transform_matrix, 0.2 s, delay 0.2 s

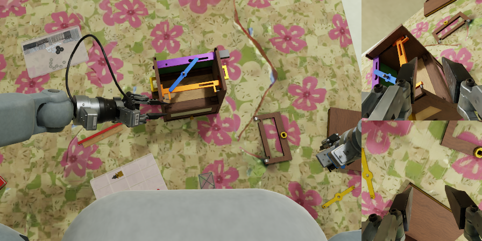R 253 -446 155, 0 0 -100, 87 49 0, 41. L 372 47 292, 14 -88 -45, -83 14 -54, 29. Camera 97 6 1200, 26 0 -97, -2 -100 0
right matrix: -0.494 0.869 -0.002 0.253 0.869 0.494 -0.003 -0.446 -0.002 -0.003 -1.000 0.155; gripper: 0.041
left matrix: -0.537 -0.832 0.138 0.372 -0.444 0.141 -0.885 0.047 0.717 -0.536 -0.445 0.292; gripper: 0.029

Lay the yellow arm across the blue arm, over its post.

right matrix: -0.494 0.870 -0.005 0.216 0.870 0.494 -0.004 -0.475 -0.001 -0.006 -1.000 0.135; gripper: 0.042
left matrix: -0.643 -0.759 0.103 0.359 -0.358 0.179 -0.917 0.055 0.677 -0.626 -0.386 0.288; gripper: 0.030
